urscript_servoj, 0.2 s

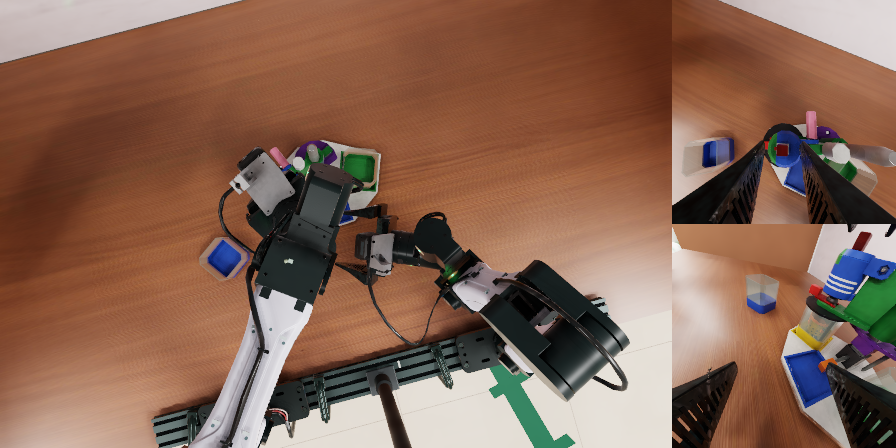R joints 27 107 18 66 -37 -26, 267 3 59, 38 87 -32, 92 -33 21, 93. L joints -36 99 80 -48 -34 -54, 375 95 183, 61 25 -75, 42 -91 4, 38. Camera 263 22 888, 4 -1 -100, -26 -97 0
servoj([0.4780, 1.8704, 0.3133, 1.1448, -0.6444, -0.4597]) # right
rq_move(2) # right
servoj([-0.6212, 1.7192, 1.3952, -0.8317, -0.5912, -0.9360]) # left
rq_move(153) # left

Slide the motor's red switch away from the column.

rq_move(0) # right
servoj([-0.6185, 1.7343, 1.3816, -0.8233, -0.5758, -0.9081]) # left
rq_move(154) # left
